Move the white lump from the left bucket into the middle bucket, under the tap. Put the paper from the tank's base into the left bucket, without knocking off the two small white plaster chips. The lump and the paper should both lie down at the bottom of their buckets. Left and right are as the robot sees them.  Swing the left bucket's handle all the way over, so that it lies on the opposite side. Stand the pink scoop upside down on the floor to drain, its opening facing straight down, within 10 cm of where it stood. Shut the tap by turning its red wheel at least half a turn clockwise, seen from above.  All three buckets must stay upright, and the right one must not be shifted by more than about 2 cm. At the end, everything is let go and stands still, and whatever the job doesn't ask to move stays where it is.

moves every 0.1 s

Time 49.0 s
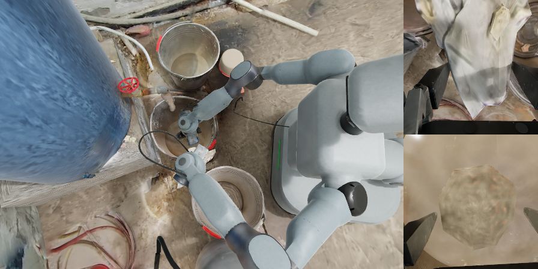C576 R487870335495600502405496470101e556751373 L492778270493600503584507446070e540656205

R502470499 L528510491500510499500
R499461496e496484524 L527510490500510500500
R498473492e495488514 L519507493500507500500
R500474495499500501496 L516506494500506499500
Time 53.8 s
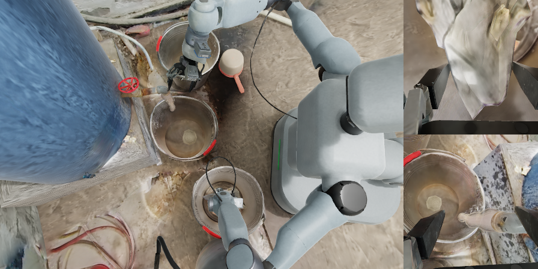C576 R482732347467581452410458490084e578696428 L525843244500600507499507400070e536689195

R484466505497497506500e499485499 L502530499
R488477504498498504500 L502521498
R491483503498498503500 L501517499
R493483502498498503500 L500517500
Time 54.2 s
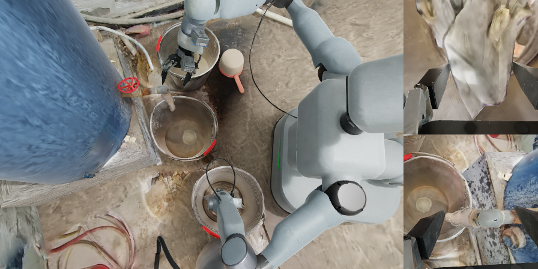C576 R478723349464578448413452488084e577692428 L525851243500600507499507400070e534695198

R492481502498498503500 L501516500
R494485501498498503500 L500513500
R495489500e501489500 L500511500
R496491500e502487500 L500509500
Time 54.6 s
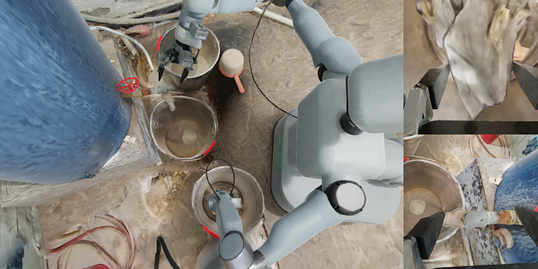C576 R475717349463575446415449487084e577690428 L525856243500600507499507400070e533699200

R496492503500499501500 L501508500e493502511
R496493501499499502500 L501507500e492501513
R497493500 L501507498
R497492500499499501500 L499507498
